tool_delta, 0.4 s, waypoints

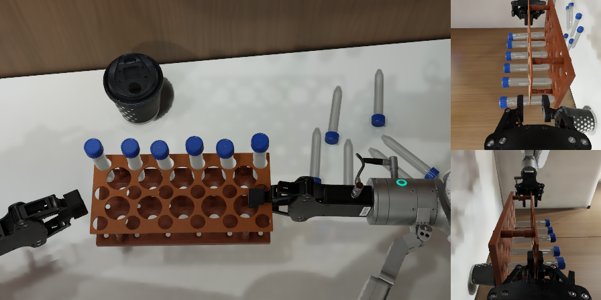R 39 773 293, -100 -1 3, 1 -100 0, 4. L -184 773 283, 90 0 44, 0 100 0, 25. Camera 970, 0 91 42, 100 0 0

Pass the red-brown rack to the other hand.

R499501500500500500496 L497498507500499501501
